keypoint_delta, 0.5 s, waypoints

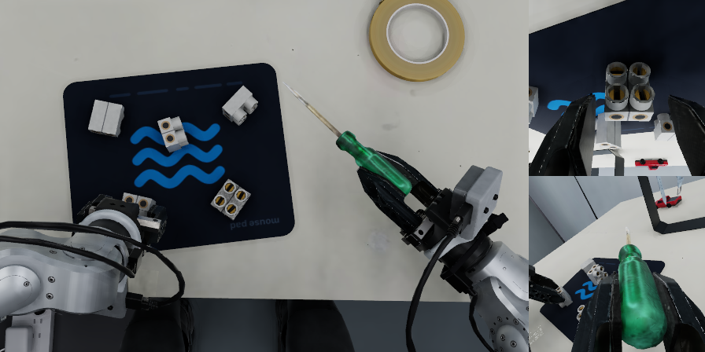R 136 609 94, -72 5 69, 64 42 64, 23. L -119 693 61, 8 91 41, -98 0 20, 51. Camera 728, 4 99 14, 100 -4 0

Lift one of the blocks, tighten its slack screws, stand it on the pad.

R500500500515510515485491485 L501507501499500502507499499
